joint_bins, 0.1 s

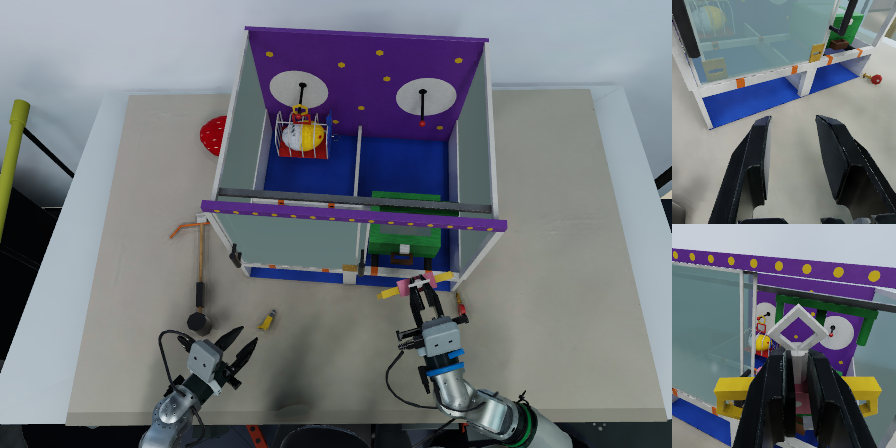R joints -33 -72 -8 -58 99 30 -49, 282 -133 304, 97 24 10, 22 -97 13, 13. L joints 24 48 56 -52 -73 51 -20, 230 161 166, 76 -59 -28, -59 -80 11, 31. Camera 75 -10 1044, 39 1 -92, -2 -100 -1

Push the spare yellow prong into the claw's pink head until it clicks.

101 136 156 133 133 124 100 0 128 127 129 127 131 127 127 99
